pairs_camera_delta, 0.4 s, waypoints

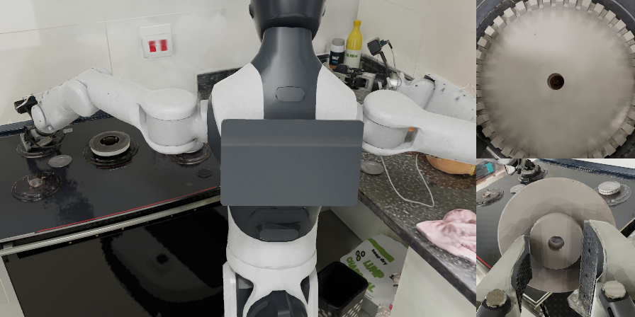R 277 -242 1355, -93 -26 27, 35 -34 87, 28. L -696 -65 1651, -51 30 81, 73 -35 58, 93. Camera 856, 0 -84 -55

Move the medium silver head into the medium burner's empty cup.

R: position x=+0 y=+0 z=+0 grip=-28 | L: position x=+0 y=+5 z=+4 rotation rx=+0.1 ry=-0.1 rz=+0.1 grip=-40
